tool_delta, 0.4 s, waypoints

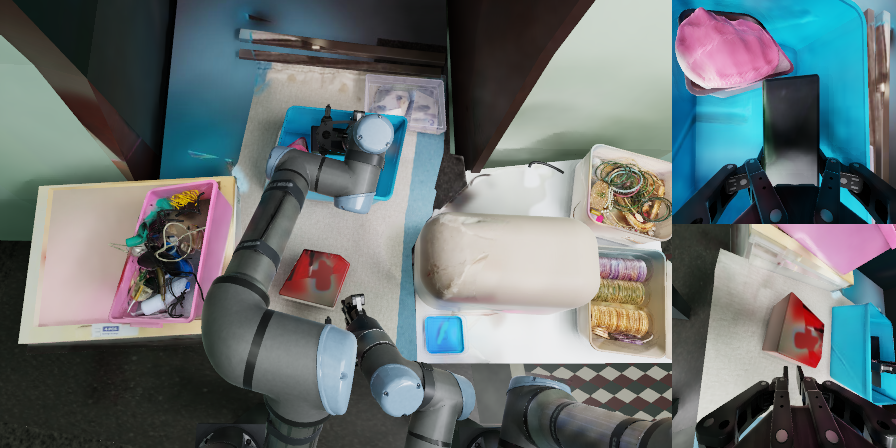R 24 1065 70, -25 83 50, -1 -51 86, 15. L 36 1135 481, -12 94 33, 10 -32 94, 68. Camera 1207, 0 97 23, 100 0 0

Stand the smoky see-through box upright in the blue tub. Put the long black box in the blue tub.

R500500500500500500499 L501497507499500500460
